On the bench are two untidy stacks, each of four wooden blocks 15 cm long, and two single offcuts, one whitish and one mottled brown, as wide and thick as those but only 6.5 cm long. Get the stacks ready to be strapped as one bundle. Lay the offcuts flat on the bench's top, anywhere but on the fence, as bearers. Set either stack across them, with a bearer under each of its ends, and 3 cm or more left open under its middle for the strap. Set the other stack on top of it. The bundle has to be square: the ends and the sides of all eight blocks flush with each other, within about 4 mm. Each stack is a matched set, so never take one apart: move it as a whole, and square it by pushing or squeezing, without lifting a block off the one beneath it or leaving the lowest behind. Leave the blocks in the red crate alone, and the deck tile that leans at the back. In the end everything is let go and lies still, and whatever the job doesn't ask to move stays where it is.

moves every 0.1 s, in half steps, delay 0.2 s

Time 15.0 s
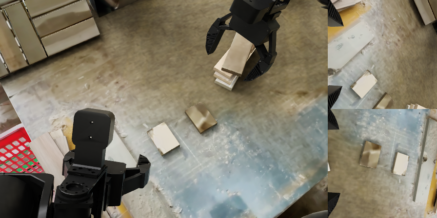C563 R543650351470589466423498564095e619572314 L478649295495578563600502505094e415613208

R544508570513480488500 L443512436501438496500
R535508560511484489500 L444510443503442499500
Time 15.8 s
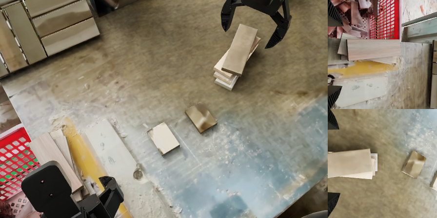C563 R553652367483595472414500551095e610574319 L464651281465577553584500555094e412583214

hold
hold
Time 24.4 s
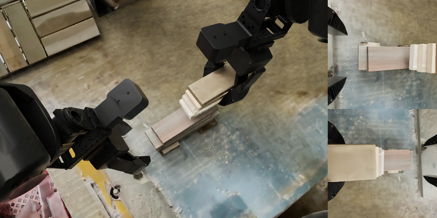C563 R527648328472595483448500586047e619563312 L492658306539589524553500415067e423565233

R447518465 L499502497500500500460
R467534479 L498500499500500500468
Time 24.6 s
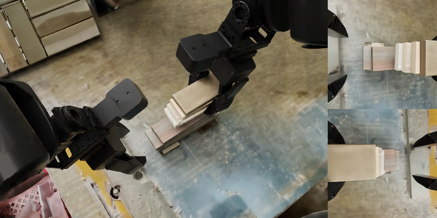C563 R520649324472595483448500585047e613561314 L491658306539589524552500415039e423565232

R486532491 L498502499500500500480
R496522494 L500502500500500500489
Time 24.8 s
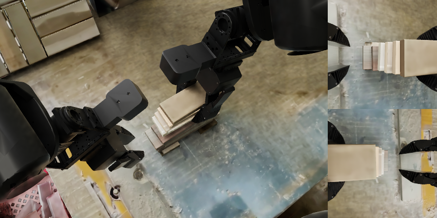C563 R518652322472595483448500585047e610562315 L491658306539589524552500415024e423565232

R498510499499500502523 L500500500
R498504499500500500523
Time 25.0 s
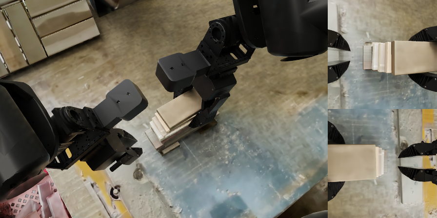C563 R518654322473595483448500585047e609562316 L491658306539589524552500415014e423565232

R500502500500500500519
R500502500500500500508
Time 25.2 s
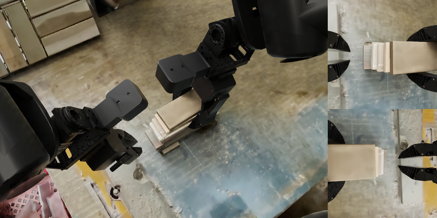C563 R517654322472595483448500585065e609563316 L491658306539589524552500415013e423565232

hold
hold
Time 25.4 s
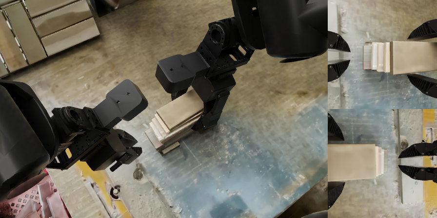C563 R517654322472595483448500585069e609563316 L491658306539589524552500415013e423565232

hold
hold
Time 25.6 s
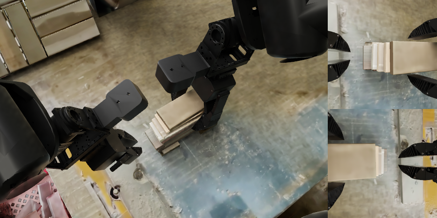C563 R518654322472595483448500585070e610563316 L491659306538589524553500415013e424564233

hold
R514498507 L500502500498498506500
R528496517 L500504500498498510500
R560490535 L503506503499500521500
R584486550 L504510506498498529500
